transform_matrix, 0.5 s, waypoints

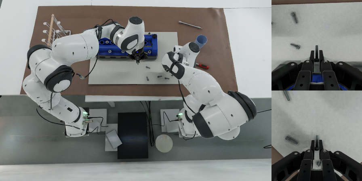R 319 -248 46, 7 25 -96, 71 -69 -13, 12. L 341 -34 124, -15 -3 -99, 1 100 -3, 12. Camera -181 -22 1149, 29 0 -96, 0 -100 0
right matrix: 0.696 0.715 0.069 0.319 0.680 -0.687 0.254 -0.248 0.230 -0.130 -0.965 0.046; gripper: 0.012
left matrix: -0.989 0.008 -0.150 0.341 0.013 0.999 -0.033 -0.034 0.149 -0.035 -0.988 0.124; gripper: 0.012

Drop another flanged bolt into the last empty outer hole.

right matrix: 0.897 0.390 -0.209 0.363 0.436 -0.858 0.271 -0.203 -0.074 -0.335 -0.939 0.147; gripper: 0.000
left matrix: -0.969 -0.133 0.206 0.405 -0.120 0.990 0.076 0.054 -0.214 0.049 -0.976 0.182; gripper: 0.000
